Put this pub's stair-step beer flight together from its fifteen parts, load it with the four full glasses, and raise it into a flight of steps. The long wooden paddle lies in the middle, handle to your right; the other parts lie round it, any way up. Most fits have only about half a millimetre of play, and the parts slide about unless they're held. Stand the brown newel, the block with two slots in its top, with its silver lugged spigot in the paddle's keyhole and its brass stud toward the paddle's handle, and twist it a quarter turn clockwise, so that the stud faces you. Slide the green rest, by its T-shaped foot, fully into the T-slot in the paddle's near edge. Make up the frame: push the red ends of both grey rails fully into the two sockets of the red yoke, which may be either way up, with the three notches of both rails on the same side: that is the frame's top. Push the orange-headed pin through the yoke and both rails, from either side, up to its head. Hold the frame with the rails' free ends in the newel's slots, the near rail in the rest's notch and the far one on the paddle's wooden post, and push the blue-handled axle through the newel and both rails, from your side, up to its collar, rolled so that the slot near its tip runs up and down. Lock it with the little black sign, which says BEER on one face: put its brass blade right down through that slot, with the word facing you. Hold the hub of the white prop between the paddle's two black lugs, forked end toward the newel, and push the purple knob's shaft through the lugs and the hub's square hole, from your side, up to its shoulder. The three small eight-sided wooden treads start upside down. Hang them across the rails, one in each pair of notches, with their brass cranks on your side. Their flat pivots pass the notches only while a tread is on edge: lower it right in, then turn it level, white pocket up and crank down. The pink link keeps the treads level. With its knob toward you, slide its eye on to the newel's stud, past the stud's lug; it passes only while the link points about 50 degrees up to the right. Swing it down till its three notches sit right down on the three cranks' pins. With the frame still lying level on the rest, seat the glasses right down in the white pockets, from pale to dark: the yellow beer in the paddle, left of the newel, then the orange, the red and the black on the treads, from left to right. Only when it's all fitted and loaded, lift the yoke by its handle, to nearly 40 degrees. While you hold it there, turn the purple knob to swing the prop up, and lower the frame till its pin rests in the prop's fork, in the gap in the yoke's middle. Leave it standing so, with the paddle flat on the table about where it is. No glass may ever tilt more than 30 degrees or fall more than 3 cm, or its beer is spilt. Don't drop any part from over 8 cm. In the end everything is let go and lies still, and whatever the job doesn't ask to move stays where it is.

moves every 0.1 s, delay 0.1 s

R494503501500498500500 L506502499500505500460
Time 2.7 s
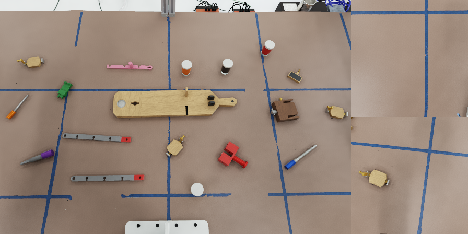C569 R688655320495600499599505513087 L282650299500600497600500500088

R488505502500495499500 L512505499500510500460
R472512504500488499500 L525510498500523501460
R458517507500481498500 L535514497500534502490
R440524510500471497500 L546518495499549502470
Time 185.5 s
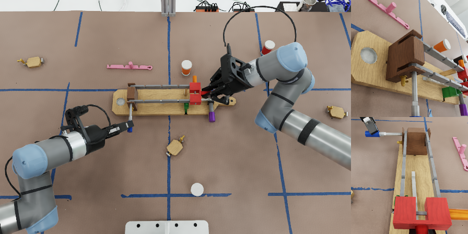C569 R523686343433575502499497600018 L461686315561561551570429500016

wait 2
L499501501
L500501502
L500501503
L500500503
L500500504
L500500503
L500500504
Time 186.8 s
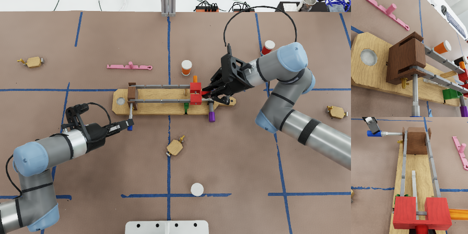C569 R524686343434575502499497600018 L461686317561561551571429500016

L500500503
L500500503
L500500504
L500500504
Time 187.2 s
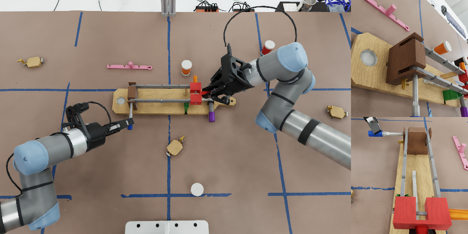C569 R524686343434575502499497600018 L461686317561561551571429500016

L500500504
L500500504
L500500504
L500500504
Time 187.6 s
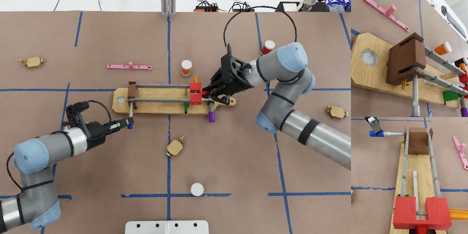C569 R524686343434575502499497600018 L461686318561561551571429500016

L500500504
L500500500
L500500500
hold
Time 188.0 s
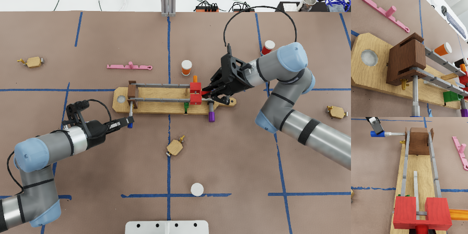C569 R523686343433575502499497600018 L460686319561561551571429500016

hold
L499500499500501500490
L498499499499502500490
L498499499499503500490
L497499499499504500490
L498499499499504500490
L498499500
hold
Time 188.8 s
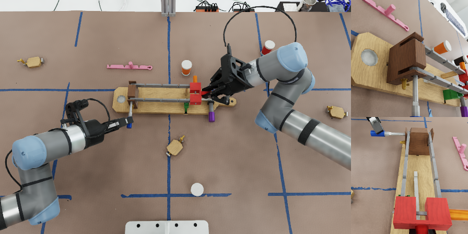C569 R523686343433575502499497600018 L460686319562561549571429498016

hold
hold
hold
hold
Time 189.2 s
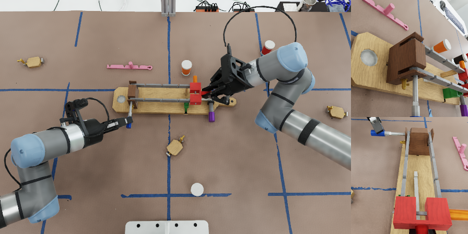C569 R523686343433575502499497600018 L460686319563561548571429497016

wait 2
L500500501
L500500502
L500499503
L500499504
L501499504
L501499504
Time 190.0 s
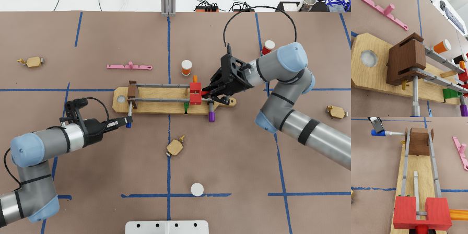C569 R523686343433575502499497600018 L459685319563561547571429497016

L501499505
L501500505
L501500505
L501500504
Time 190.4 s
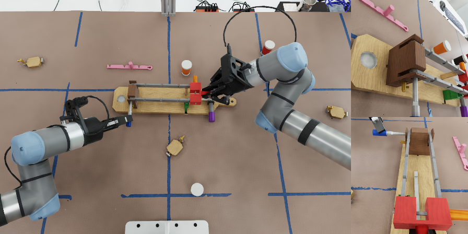C569 R523686343433575502499497600018 L460685320563561547571429497016

L500500504
L500500504
L500500504
L501500504
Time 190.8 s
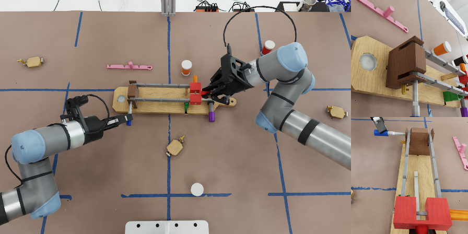C569 R523686343433575502499497600018 L460685321563561548571429497016

L501499504
L501499504
L501499504
L501499504
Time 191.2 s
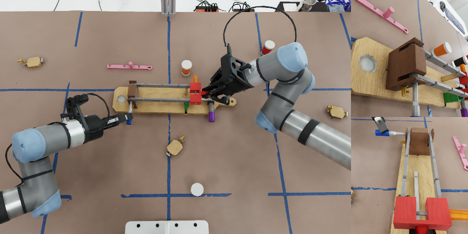C569 R523686343433575502499497600018 L460685322563561547571429497016

L501500505
L500500505
L500500505
L500500504
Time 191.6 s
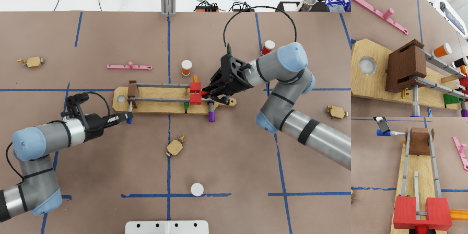C569 R523686343433575502499497600018 L460685323563561548571429497016

L501500504
L501500504
L501499504
L501499504
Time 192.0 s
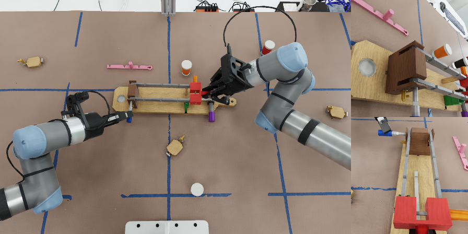C569 R523686343433575502499497600018 L460685324563561547571429497016

L501499504
L500500504
L500500505
L500500505
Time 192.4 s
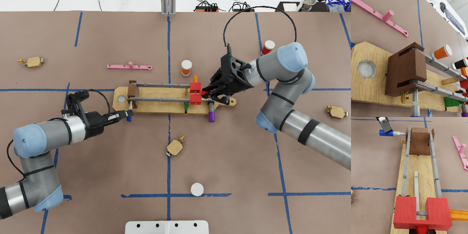C569 R523686343433575502499497600018 L460685325563561547571429497016

L501500505
L501500505
L500500505
L500499504
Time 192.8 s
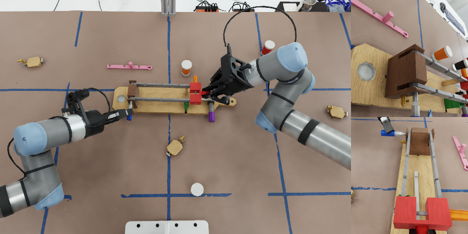C569 R523686343433575502499497600018 L460685326563561548571429497016

L500499504
L500499504
L500500504
L500500503
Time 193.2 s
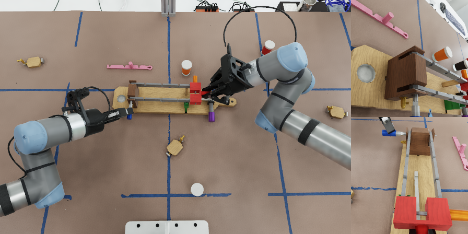C569 R523686343433575502499497600018 L460685327563561547571429497016

L500500502
hold
hold
hold
L500500500500499500516
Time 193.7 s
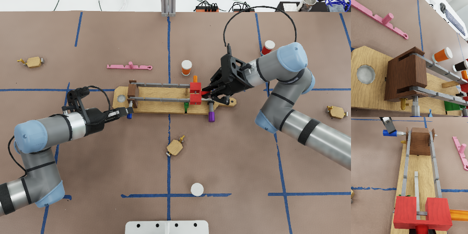C569 R523686343433575502499497600018 L460685327563561547571429497016

L500500500500499500516
L500500500500499500516
L500500500500500500516
L501500499500500500514
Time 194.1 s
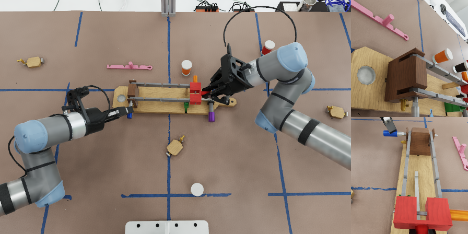C569 R523686343433575502499497600018 L460685328563561548570429498025

L501500498
L501500498
hold
hold
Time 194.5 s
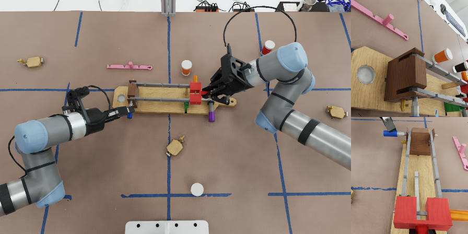C569 R523686343433575502499497600018 L460685327563561548570429498032

hold
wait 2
L500501501500500504500
L500501501500500508500
L500501500501500517500
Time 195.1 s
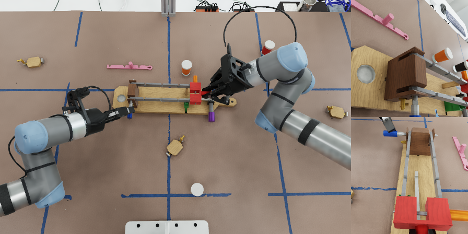C569 R523686343433575502499497600018 L460685327562562548572430498032

L500502500501500525500
L500502499501500531500
L500502499501500535500
L500501498502500537500
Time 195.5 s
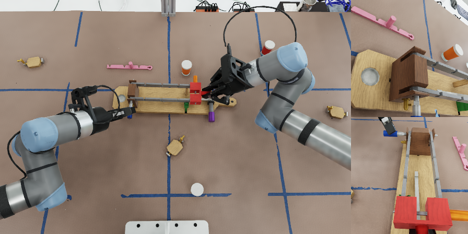C569 R523686343433575502499497600018 L460686327550572548583444498032

L500500498502500538500
L499500498502500538500
L499500498502500538500
L499499498501500534500
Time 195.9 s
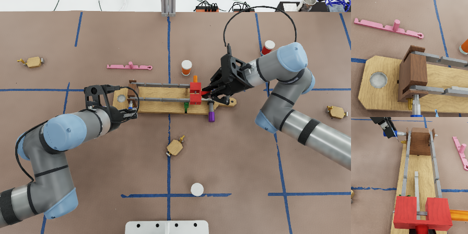C569 R523686343433575502499497600018 L460687327526583550596472497032

L500499499501500529500
L500498499501500520500
L500498499500500513500
L500498500500500507500
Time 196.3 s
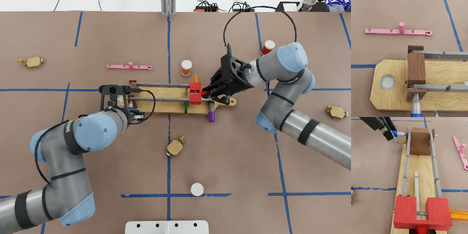C569 R523686343433575502499497600018 L459687327504586550600497497032

L501499500500500503500
hold
hold
hold
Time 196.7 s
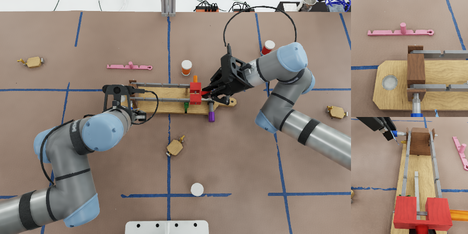C569 R523686343433575502499497600018 L459687327500587550600501497032

hold
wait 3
L499500500500500500468
L500500500500500500468
L499500500500500500468
